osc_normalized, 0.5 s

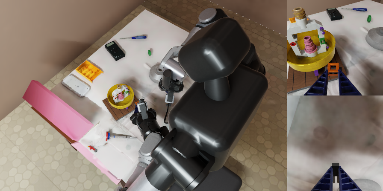R 260 -181 60, 3 -8 -100, 87 50 -1, 11. L 319 11 126, 79 -50 -35, -54 -84 0, 19. Camera -42 415 1153, 32 -39 -86, -78 -62 -1

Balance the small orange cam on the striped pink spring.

[0.001, 0.178, -0.206, -0.002, 0.000, -0.001, 1.00, 0.296, 0.044, 0.054, -0.008, -0.002, 0.266, 1.00]
